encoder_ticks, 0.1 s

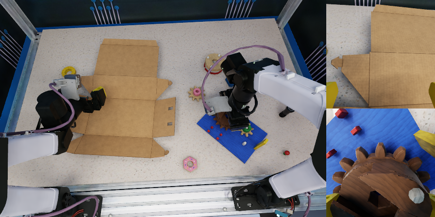R joints 13 96 62 -58 0 -80, 265 -234 48, -3 -1 -100, 100 9 -3, 80. L joints 2 89 21 46 12 -4, 378 262 82, 90 -23 -37, -19 -97 14, 93. Camera -1 6 696, 42 -1 -91, -5 -100 -1
2198,3135,2750,1389,2045,1137,80,2072,3059,2284,2568,2183,2003,93

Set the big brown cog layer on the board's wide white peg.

2210,3119,2761,1375,2044,1125,73,2072,3059,2284,2568,2183,2003,93
